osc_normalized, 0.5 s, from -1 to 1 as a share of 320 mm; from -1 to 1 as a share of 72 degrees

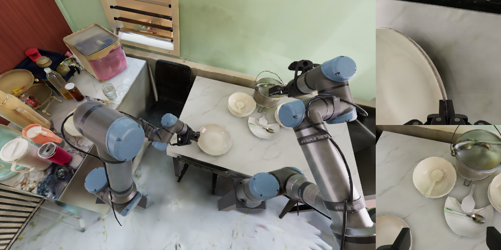R 372 -447 436, 48 1 -88, 0 -100 -1, 88. L 314 -82 46, 6 -53 -85, 4 85 -52, 3. Camera -174 -13 1019, 52 -1 -85, 3 -100 3

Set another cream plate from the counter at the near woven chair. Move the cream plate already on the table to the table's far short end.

[0.011, 0.049, -0.166, 0.057, 0.082, 0.073, -0.75, -0.006, 0.031, 0.055, -0.001, 0.004, 0.001, 0.43]
